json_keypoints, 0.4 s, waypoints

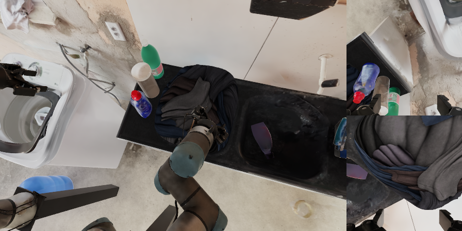R 604 -456 291, 65 -14 -75, 48 84 26, 87. L 549 210 410, 43 -26 -87, 53 85 1, 88. Camera 389 -446 960, 26 20 -94, 28 -95 -13
{"right": {"points": [526.2, -438.5, 380.3, 578.3, -500.8, 276.9, 630.0, -410.8, 304.5]}, "left": {"points": [498.2, 241.1, 514.0, 578.0, 255.9, 410.5, 520.8, 164.9, 409.2]}}

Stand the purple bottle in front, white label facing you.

{"right": {"points": [595.0, -543.0, 333.6, 615.3, -586.0, 211.0, 696.5, -527.9, 251.2]}, "left": {"points": [498.7, 240.0, 513.3, 578.4, 254.8, 409.8, 521.3, 163.9, 408.5]}}
